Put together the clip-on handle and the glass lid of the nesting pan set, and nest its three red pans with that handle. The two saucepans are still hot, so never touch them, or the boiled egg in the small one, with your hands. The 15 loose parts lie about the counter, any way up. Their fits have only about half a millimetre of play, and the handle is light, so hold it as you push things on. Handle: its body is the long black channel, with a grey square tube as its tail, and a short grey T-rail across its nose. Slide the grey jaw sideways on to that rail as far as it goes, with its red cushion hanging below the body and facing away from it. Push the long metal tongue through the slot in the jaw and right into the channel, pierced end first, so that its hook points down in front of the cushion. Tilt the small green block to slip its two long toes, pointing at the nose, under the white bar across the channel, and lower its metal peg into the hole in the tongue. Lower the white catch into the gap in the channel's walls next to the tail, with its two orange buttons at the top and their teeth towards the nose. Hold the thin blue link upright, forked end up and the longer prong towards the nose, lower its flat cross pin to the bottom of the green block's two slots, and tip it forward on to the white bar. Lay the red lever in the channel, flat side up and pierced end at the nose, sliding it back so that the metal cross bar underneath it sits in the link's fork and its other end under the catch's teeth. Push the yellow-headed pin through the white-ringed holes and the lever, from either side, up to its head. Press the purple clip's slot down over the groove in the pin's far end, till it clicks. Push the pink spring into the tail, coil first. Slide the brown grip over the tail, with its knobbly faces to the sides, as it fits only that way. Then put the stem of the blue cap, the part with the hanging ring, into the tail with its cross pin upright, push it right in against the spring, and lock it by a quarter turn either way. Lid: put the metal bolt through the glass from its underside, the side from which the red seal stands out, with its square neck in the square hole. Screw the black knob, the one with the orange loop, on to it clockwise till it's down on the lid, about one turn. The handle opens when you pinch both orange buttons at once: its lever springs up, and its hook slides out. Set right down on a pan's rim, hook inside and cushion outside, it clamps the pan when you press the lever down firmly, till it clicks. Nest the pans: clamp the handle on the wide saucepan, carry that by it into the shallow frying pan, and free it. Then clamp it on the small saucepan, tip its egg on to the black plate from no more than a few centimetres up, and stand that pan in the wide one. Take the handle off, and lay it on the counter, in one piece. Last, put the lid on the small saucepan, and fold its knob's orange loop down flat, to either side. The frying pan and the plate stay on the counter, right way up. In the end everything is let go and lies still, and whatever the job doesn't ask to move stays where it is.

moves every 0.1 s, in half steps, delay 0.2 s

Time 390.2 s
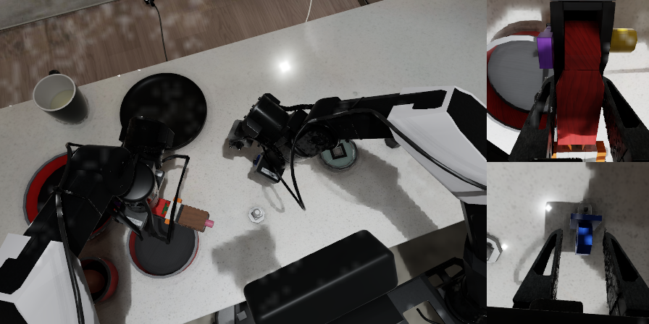C572 R511672306474596514542498591032 L454657280480598505529501596034

R503516503
R503508503
R503506503
R503504503500500500468
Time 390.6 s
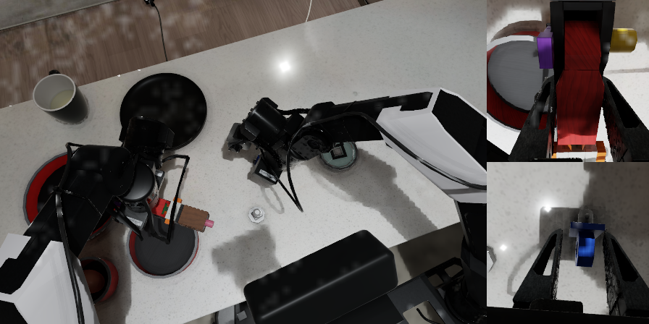C572 R511674306474596514542498591032 L454657280480598505529501596034

R503504503500500500468
R503502503500500500482
R504504502499500497489
R504504502499500497489
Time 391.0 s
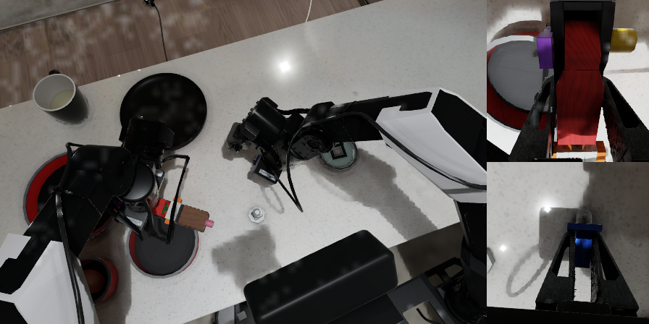C572 R511674307474596514542498591012 L454657280480598505529501596034

R502504501500500500489
R502504501
R504502502
R502502501
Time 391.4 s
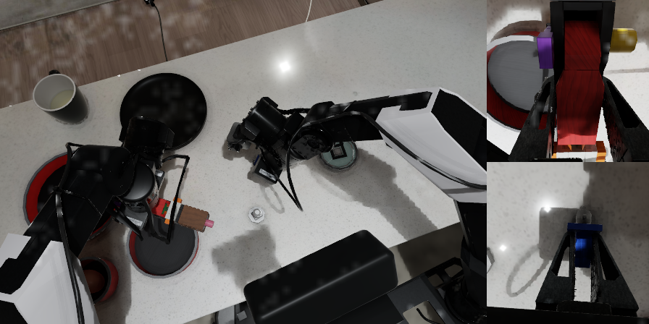C572 R511674307474595514542498591012 L454657280480598505529501596034

hold
R500486500
R498468499
R498458499
R490448502
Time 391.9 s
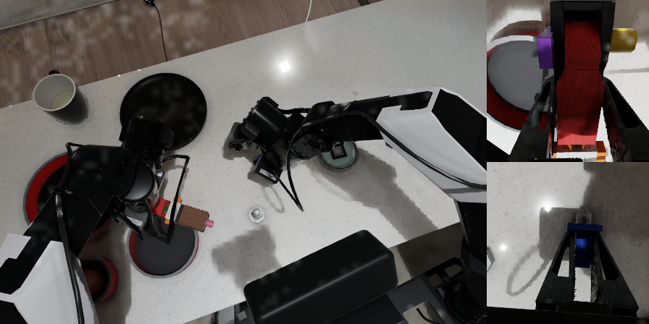C572 R513674306477596513541498591012 L454657280480598505529501596034

R488460501502502505490
R487472499502500505490
R491484496
R491486496
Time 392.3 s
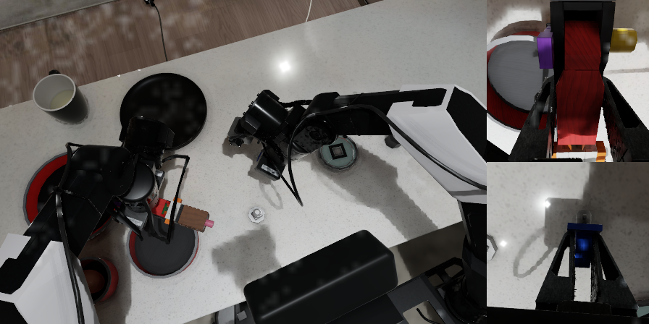C572 R512670307477596513542498591012 L454657280480598505529501596034

R491486496
R491486496
R494488499
R496492500
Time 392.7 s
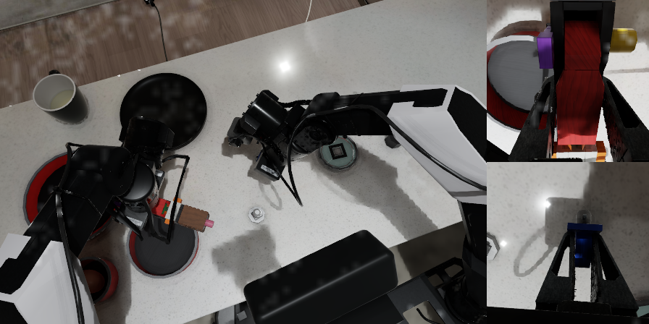C572 R512669307476596513542498591012 L454657280480598505529501596034

R498496499
hold
hold
hold
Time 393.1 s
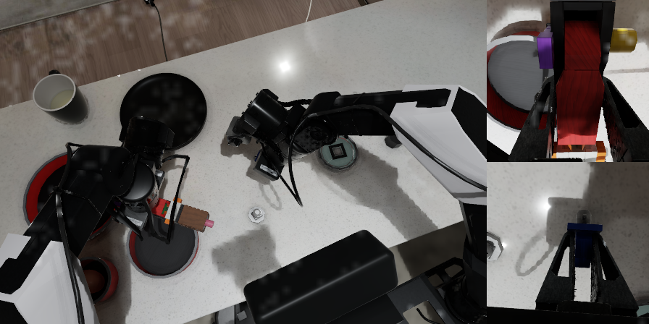C572 R511668307475596514542498591012 L454657280480598505529501596034

hold
R517494477502496505490 L506488487500492500490
R536488455504492511490 L512478473500486500490
R550480437503490512490 L516468465500484500490
R533484460503492508490 L514478478501492498490
R526480457503490512490 L512480477500492500490
R521476448503488517490 L513480471500486500490
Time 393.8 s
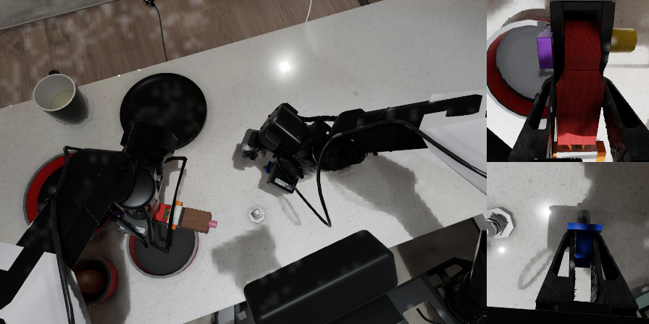C572 R518665298469594515538498593012 L456653276480598503519500598034

R534474430503486517490 L516474464498484499490
R518466431505484522490 L511480476500490500490
R508464429507482523490 L504492491
R502468437506484520490
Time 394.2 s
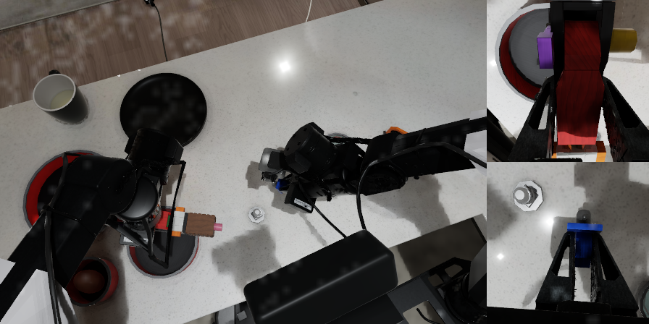C572 R522661288457589515531499595012 L458649271480598501508500600034

R490468439505484522490
R479466440505484524490
R478470446504484521490
R465474460503486519490
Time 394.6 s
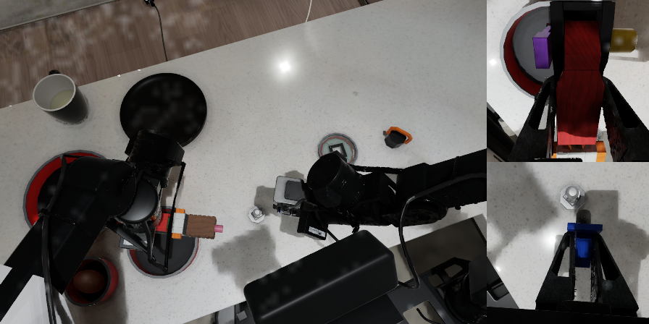C572 R519654276442580512521500598012 L458649270480598501508500600034

R456478471503488517490
R454482475502490516490
R459488479501492512490
R467490485502494510490
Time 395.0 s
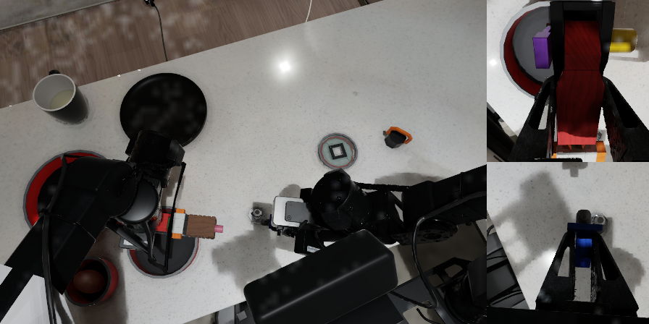C572 R513650269432573509514500599012 L458649270480598501509500600034

R472492490501494507490
R476494494500496504490
R477496496
R479498497501496503490
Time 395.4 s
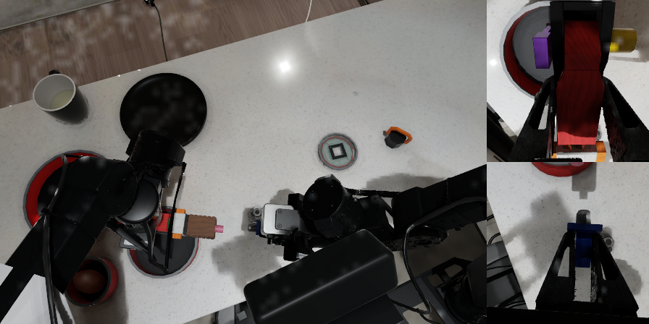C572 R508648268429570508511501599012 L458649270480598501509500600034

R482498496
R482498496501498503490
R482496496
R488500497
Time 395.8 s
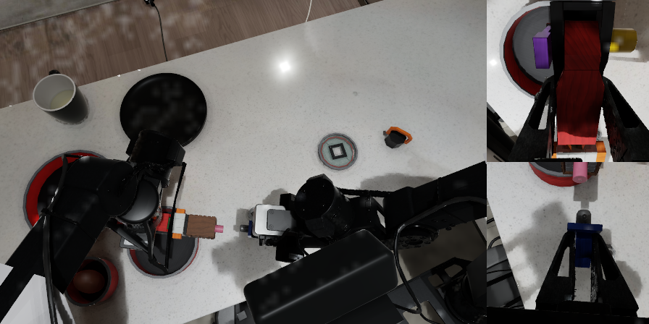C572 R505647267428569507510500600012 L458649270480598501509500600034

R492500499
hold
hold
hold
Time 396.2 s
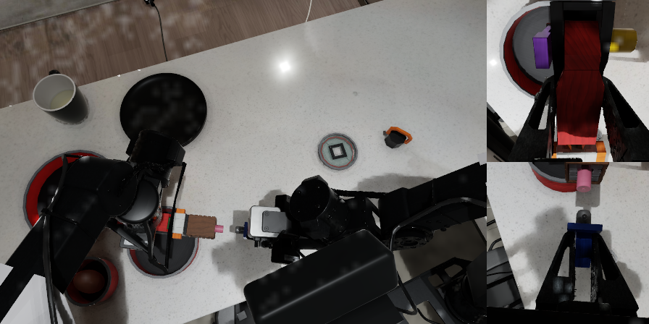C572 R503647267427568506509501600012 L458649270480598501509500600034

hold
R492500503
R487500505
R482502505
R483504503500498500490
R490504502
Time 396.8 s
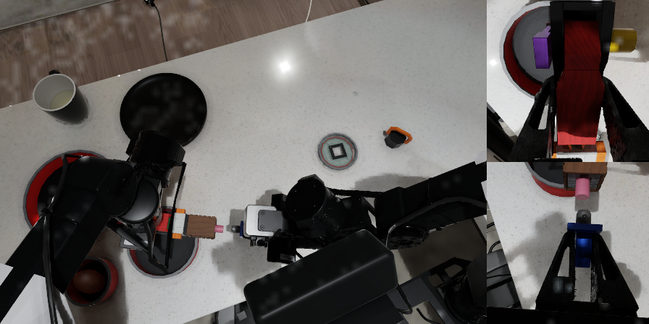C572 R501647267427568507509500600012 L458649270480598501509500600034

R492502503
R492502503
R488502503
R488502503
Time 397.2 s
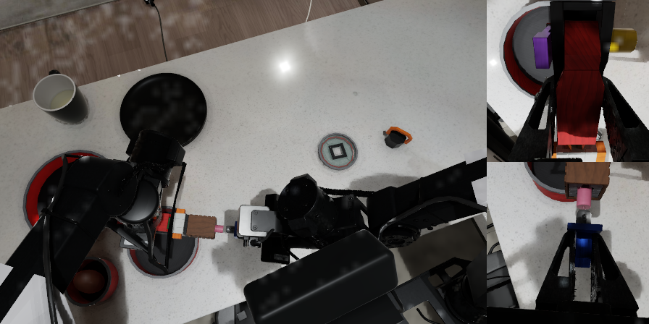C572 R499647267426567506509501600012 L458649270480598501509500600034

R493502501
hold
hold
hold
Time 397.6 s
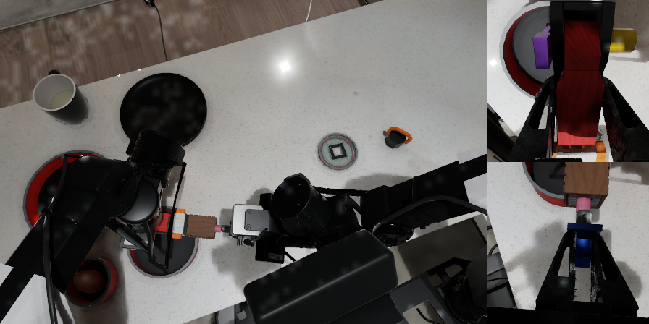C572 R497647267426568506508501600012 L458649270480598501509500600034

hold
R497500503502500501490
R491500500
R489500500501500503490
R487500499
R491498500
R496498500
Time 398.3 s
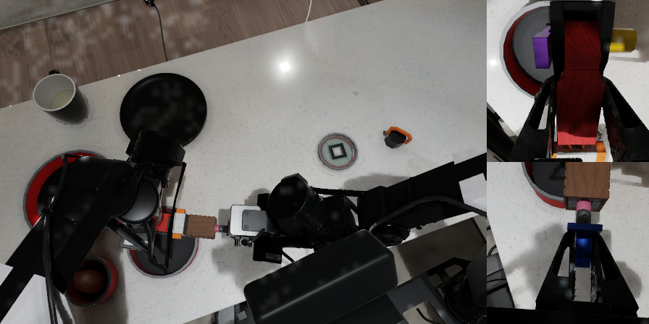C572 R496647267426567506508500600012 L458649270480598501509500600034

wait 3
R498496499
R498496499498500499490
R498496499
hold
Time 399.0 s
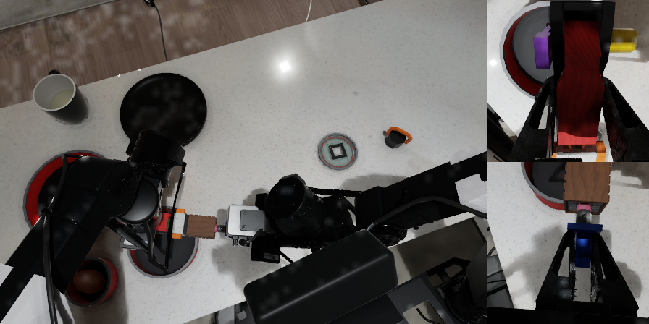C572 R495647267426567506508500600012 L458649270480598501509500600034

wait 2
R498498499
R496498500
R494498499
R493498501
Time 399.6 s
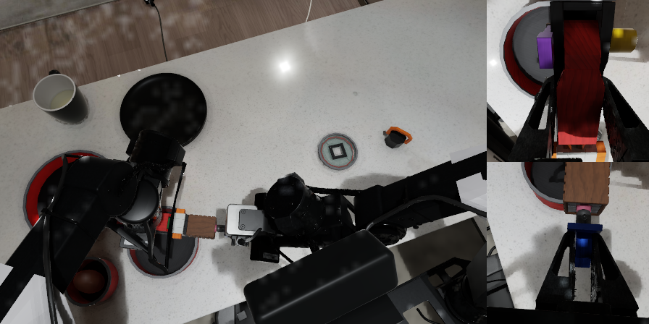C572 R495647267427568506508500600012 L458649270479598501509500600034

R491498500
R488498501
R488498501
R488496501
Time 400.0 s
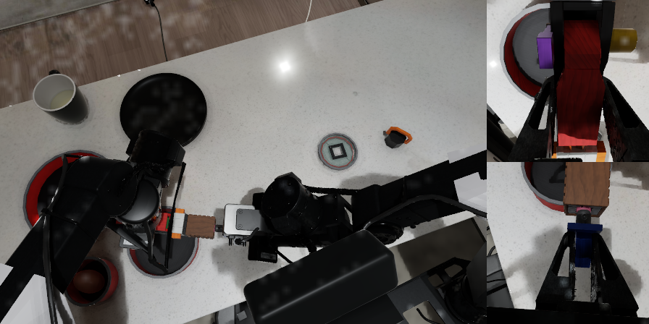C572 R494647267427568506508500600012 L457649270479598502509500600034

R488496501
R487496501
R486496502
R484496502 L504500500
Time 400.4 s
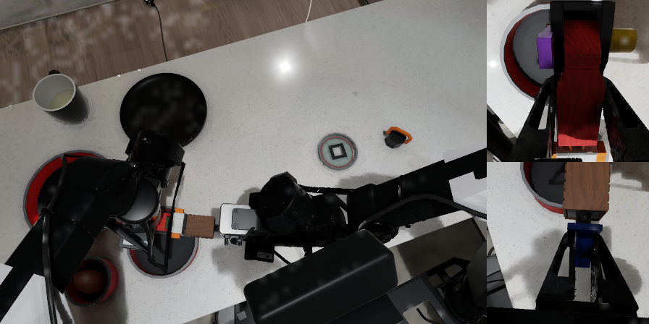C572 R493647268427568506508500600012 L457649270478598501508500600034

R481494503 L504500500
R481494503 L504500500
R483494503
R483494503
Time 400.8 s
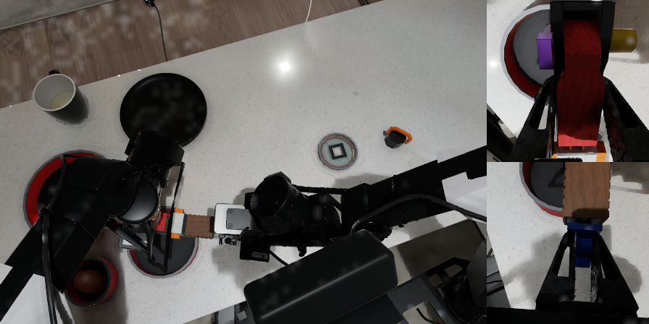C572 R491648268428569506508500600012 L457649270479598501508500600034

R483494503
R481494503
R479492504 L504500500
R479490504 L507500499
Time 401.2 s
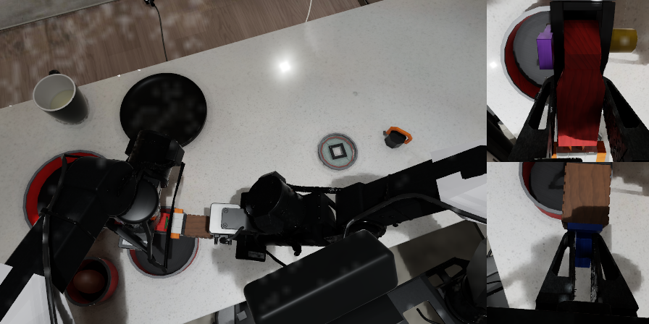C572 R490648268428569505508500600012 L457649270478597501508501600034

R500500500500500500490 L509500500
R500500500 L511500500
L511500500
R496498500 L509498500
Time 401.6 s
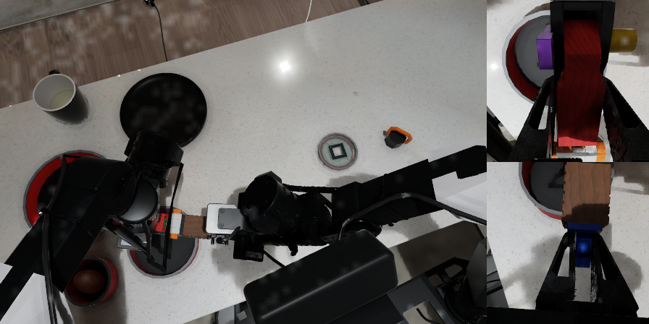C572 R490648268429570505507500600012 L456649270477597501508501600034

R496498500 L507498499
R496498500501504503490 L509498500
R494498499500508504490 L509498500
R491496500496504500490 L509498500
R489496506493498497490 L508498501
